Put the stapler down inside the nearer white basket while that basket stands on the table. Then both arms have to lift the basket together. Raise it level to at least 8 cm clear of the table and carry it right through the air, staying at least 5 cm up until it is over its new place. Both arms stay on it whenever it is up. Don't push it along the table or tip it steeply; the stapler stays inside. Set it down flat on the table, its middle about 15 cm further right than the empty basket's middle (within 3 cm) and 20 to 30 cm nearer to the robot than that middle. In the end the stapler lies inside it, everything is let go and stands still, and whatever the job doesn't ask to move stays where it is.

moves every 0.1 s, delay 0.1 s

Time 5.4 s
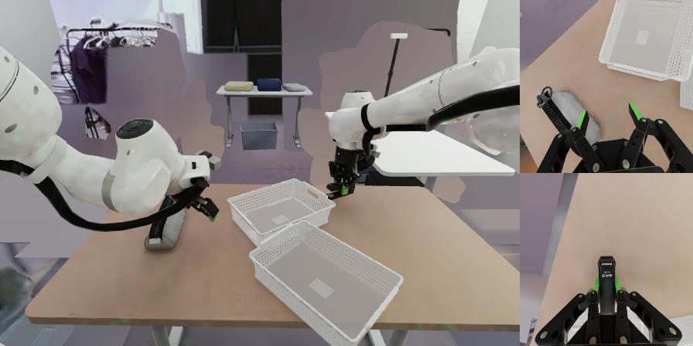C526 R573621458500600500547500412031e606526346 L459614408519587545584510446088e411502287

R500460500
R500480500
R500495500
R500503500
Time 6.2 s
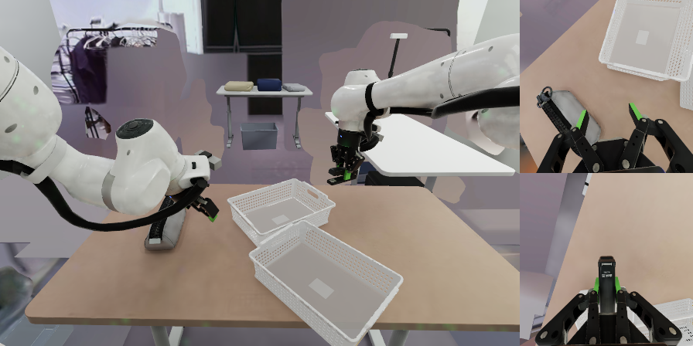C526 R573609458500600500547500412031e606523343 L459614408519587545584510446088e411502287

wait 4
R496500485500499500490
R491500471500498500490
R487499464501497500490
R488499466
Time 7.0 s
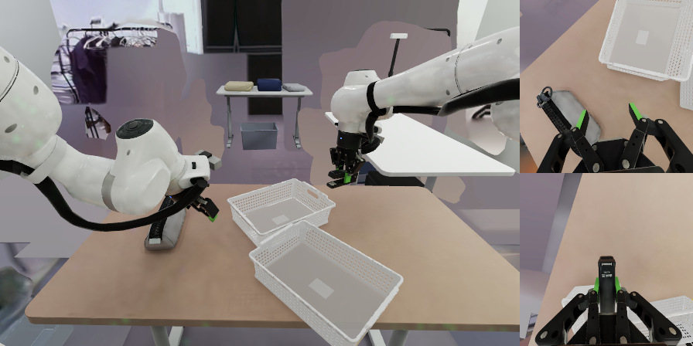C526 R570608450500600499549499413031e606519338 L459614408519587545584510446088e411502287

R490501468500498501490
R494501481
R493500481501498500490
R491501475
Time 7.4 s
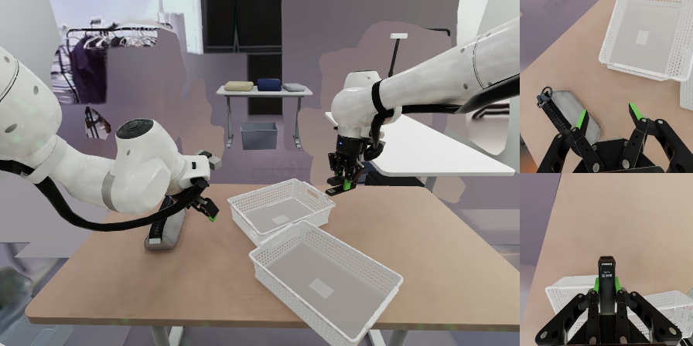C526 R567608439500600499551500414031e606513328 L459614408519587545584510446088e411502287

R488500464501498500490
R493498478
R494500481500498500490
R491502476
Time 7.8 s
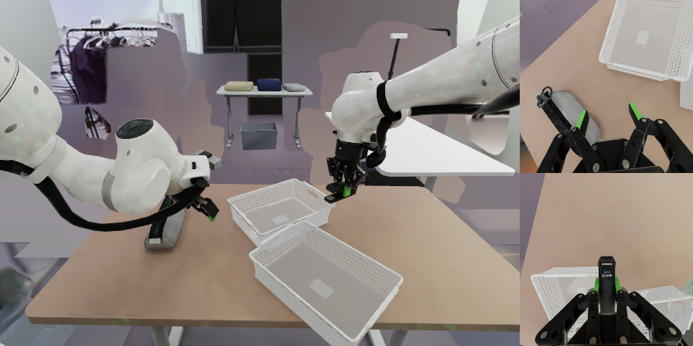C526 R563607427500600500554500416031e606509319 L459614408519587545584510446088e411502287

R487500465500498500490
R493497479
R494500481501498500490
R492502476
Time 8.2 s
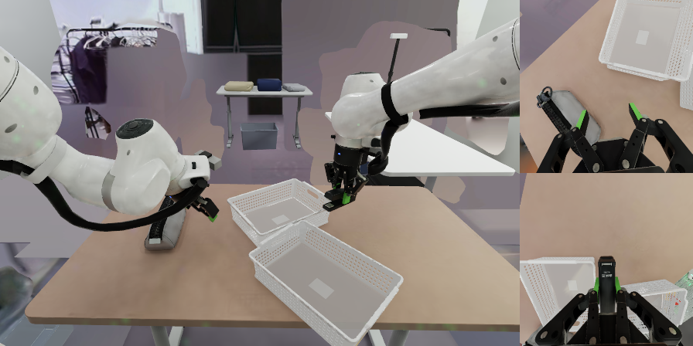C526 R559607417500600500556500417031e606506311 L459614408519587545584510446088e411502287

R487500465500497500490
R493498478
R494500482
R492502476500499500490
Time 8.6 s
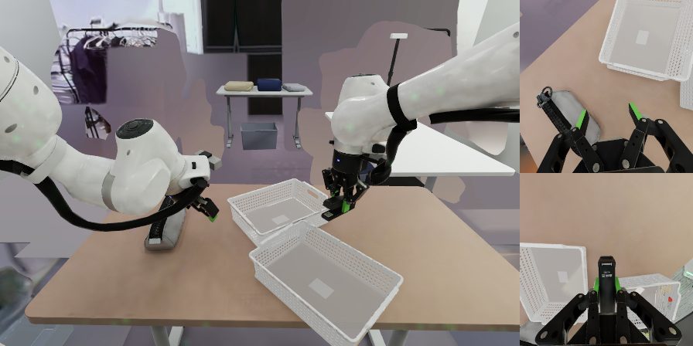C526 R556607406500600499559499419031e607504302 L459614408519587545584510446088e411502287

R487499465501497500490
R492498478
R494500481501499501490
R492502477500498500490
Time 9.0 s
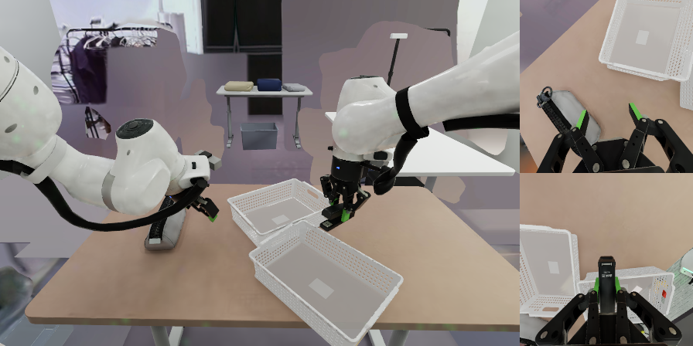C526 R552607395500600500561500421031e607503294 L459614408519587545584510446088e411502287

R488500465500497500490
R492498478
R494499481500499500490
R492501476500498500490
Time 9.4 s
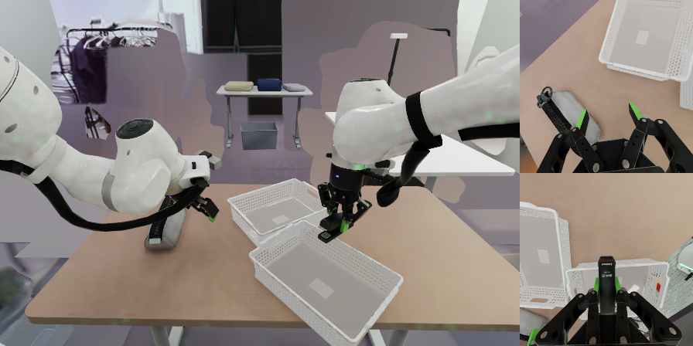C526 R548607384500600499564500423031e609503285 L459614408519587545584510446088e411502287

R488499464
R493498478501499500490
R494502482501498500490
R491507477
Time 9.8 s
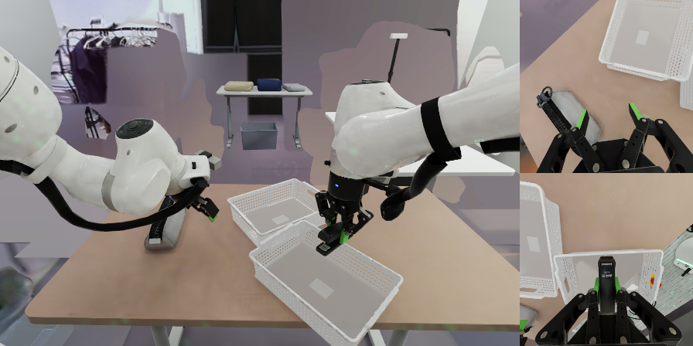C526 R545606373500600500566500425031e611503278 L459614408519587545584510446088e411502287

R488508465500498500490
R493503479
R497513490
R496527493
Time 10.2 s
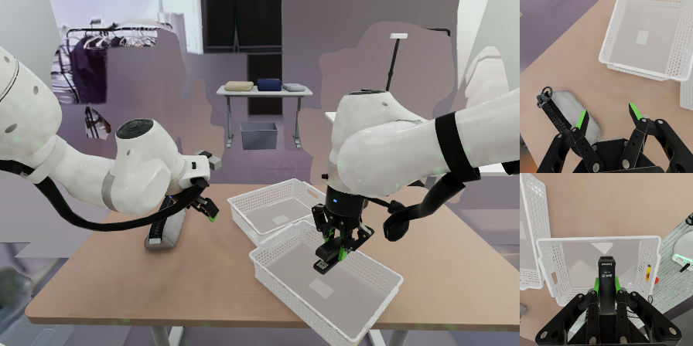C526 R541609363500600500567500426031e612504274 L459614408519587545584510446088e411502287

R494534486
R495533492
R498532499
R499525503
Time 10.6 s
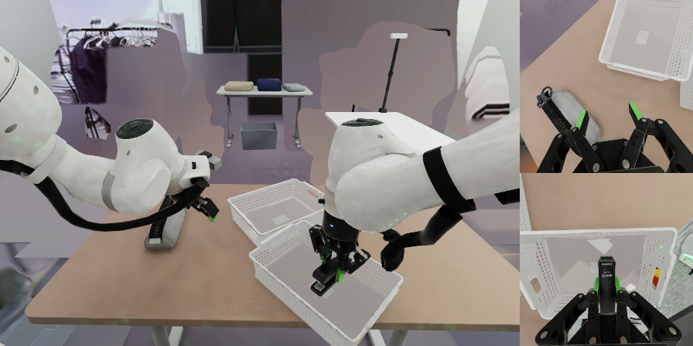C526 R540622359500600499567500426031e610504277 L459614408519587545584510446088e411502287

R499519503
R499514501
R499514500
R499509502
